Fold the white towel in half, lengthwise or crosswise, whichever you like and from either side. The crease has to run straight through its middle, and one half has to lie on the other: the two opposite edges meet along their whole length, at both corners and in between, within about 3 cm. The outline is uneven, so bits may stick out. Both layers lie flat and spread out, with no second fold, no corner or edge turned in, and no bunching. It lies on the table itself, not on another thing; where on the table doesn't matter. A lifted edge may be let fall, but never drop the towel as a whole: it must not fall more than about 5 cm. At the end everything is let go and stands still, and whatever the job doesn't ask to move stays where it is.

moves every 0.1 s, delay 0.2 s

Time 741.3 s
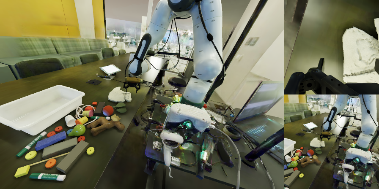C531 R491612443500600500400500492086e543454405

hold
R500505504499500499460
R499512509499500499460
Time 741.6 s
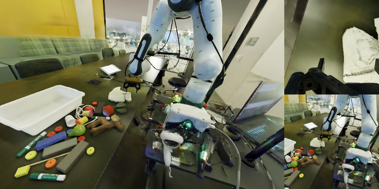C531 R491612443500600500400500492086e543454405

R499522512499500499460
R499528512499499499466
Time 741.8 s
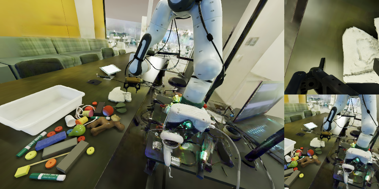C531 R491612444500600500400500492078e543454405

R498527509499498499476
R497526507500498500486
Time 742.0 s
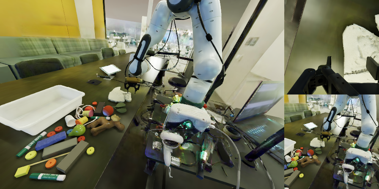C531 R491613445500600500400500493058e543455406

R496524506
R497522505
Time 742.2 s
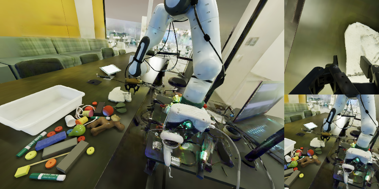C531 R492617446501600499400501494041e541458408

R497518504
R498516504
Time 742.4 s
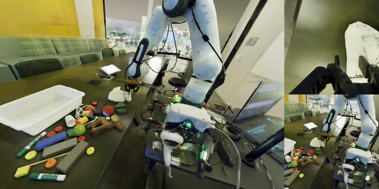C531 R491619447501600499400501494038e540459409

R498516503
R499518503
